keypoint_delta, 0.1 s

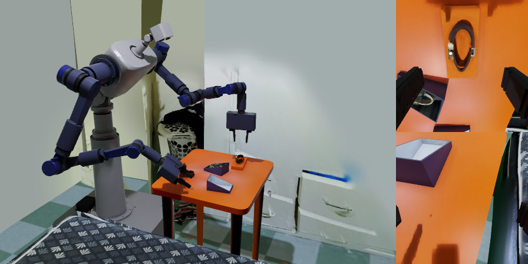R -40 787 1510, 80 59 -6, -8 1 -100, 82. L 226 714 1834, 1 100 -2, 95 -2 -32, 58. Camera 858, 0 34 94, 100 0 0

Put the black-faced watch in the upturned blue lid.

R528491559471514531492527531 L500500500
